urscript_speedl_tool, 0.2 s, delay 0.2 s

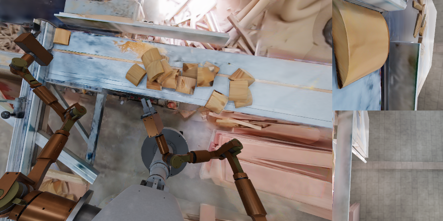R -136 524 49, -34 -5 94, -2 -100 -6, 84. L -843 662 468, -4 48 88, 9 -87 48, 84. Base. Head 12 46. Camera 762, -8 100 2, 100 8 0

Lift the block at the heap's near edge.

speedl(in_tool([0.000, 0.000, 0.000, 0.00, 0.00, 0.00]), a=5) # right
rq_move(0) # right
speedl(in_tool([0.002, 0.008, -0.008, 0.00, 0.00, 0.00]), a=5) # left
rq_move(1) # left
set_base([0.000, 0.000, 0.00])
set_head([0.00, 0.00])
